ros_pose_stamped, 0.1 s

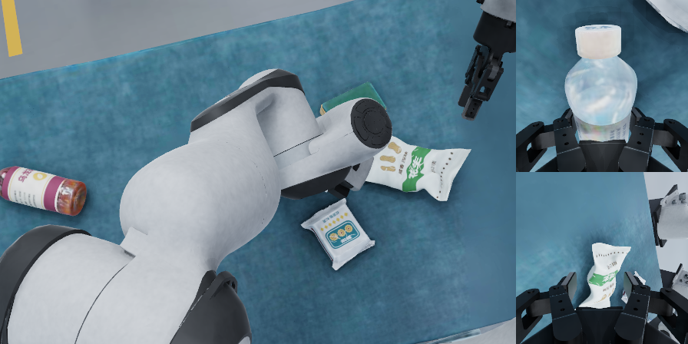R 428 -469 129, -55 41 -73, -60 42 68, 55. L 456 -148 22, 24 25 -94, -71 71 0, 52. Camera 140 8 1010, 31 -10 -95, -31 -95 0
right_pose: {position: {x: 0.4278, y: -0.4686, z: 0.1288}, orientation: {x: 0.426, y: -0.827, z: -0.330, w: 0.161}}
right_gripper: {position: 0.0549}
left_pose: {position: {x: 0.4560, y: -0.1478, z: 0.0220}, orientation: {x: -0.378, y: 0.909, z: 0.069, w: 0.160}}
left_gripper: {position: 0.0524}

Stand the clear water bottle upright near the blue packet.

right_pose: {position: {x: 0.4235, y: -0.4667, z: 0.1436}, orientation: {x: 0.420, y: -0.826, z: -0.336, w: 0.168}}
left_pose: {position: {x: 0.4563, y: -0.1481, z: 0.0230}, orientation: {x: -0.378, y: 0.909, z: 0.069, w: 0.160}}
left_gripper: {position: 0.0123}
